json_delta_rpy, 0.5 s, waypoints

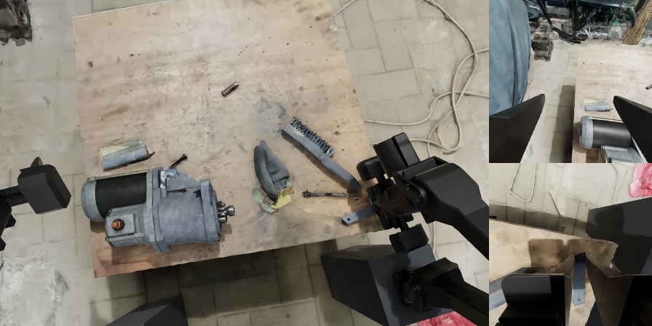R 172 -288 20, 0 0 -100, -99 -10 0, 12. L 355 312 268, 76 1 -65, 0 -100 -2, 86. Camera 165 11 774, 22 -7 -97, -26 -97 1

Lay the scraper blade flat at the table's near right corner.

{"right": {"position": {"x": 0.0, "y": 0.0, "z": -4.0}, "rotation": {"roll": 0.0, "pitch": 0.0, "yaw": -0.1}, "grip": 0.32}, "left": {"position": {"x": 0.0, "y": 0.2, "z": 0.0}}}
